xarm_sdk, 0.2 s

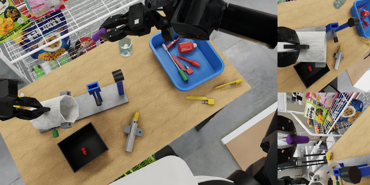R 595 -171 330, 49 73 -47, -83 56 0, 22. L 513 130 250, -20 -48 -86, -88 48 -6, 10. Camera 137 6 1077, 28 -19 -94, -57 -82 0
right.set_servo_cartesian([595.5, -170.8, 330.4, -179.9, 61.8, -123.8])
right.set_gripper_position(201)
left.set_servo_cartesian([513.4, 130.4, 249.9, -175.7, -30.8, -120.8])
left.set_gripper_position(92)

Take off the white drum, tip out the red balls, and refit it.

right.set_servo_cartesian([595.4, -171.0, 330.2, -179.9, 61.8, -123.8])
right.set_gripper_position(0)
left.set_servo_cartesian([487.4, 167.5, 244.2, -177.1, -23.2, -129.7])
left.set_gripper_position(0)
